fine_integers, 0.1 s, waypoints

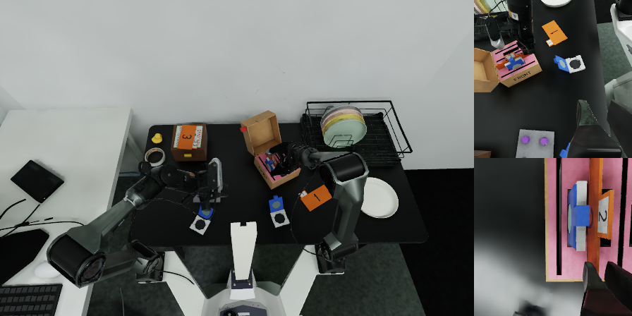R 347 -188 93, 25 12 -96, 43 -90 -1, 12. L 177 45 304, 11 -67 -74, -99 1 -15, 23. Camera -167 10 1078, 51 -2 -86, -5 -100 -1
34692,-18823,9321,-29736,-6640,-4135,1195,17689,4540,30359,17828,-18960,8335,2301

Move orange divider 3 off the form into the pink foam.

34259,-19166,11076,-29673,-6731,-4369,1112,21336,6784,29802,19036,-18175,8099,2801
